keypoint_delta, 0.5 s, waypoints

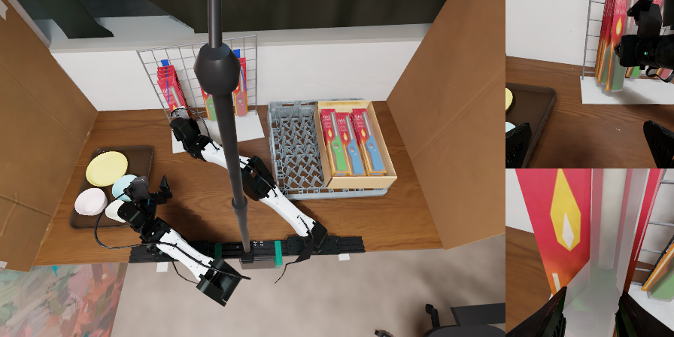R -306 791 687, -35 29 89, 93 -4 38, 36. L -372 776 393, -10 13 99, 99 -12 11, 91. Camera 976, -1 87 49, 100 1 0

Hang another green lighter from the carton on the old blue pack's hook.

R488524493536491518470493490 L500500500500501500500501499
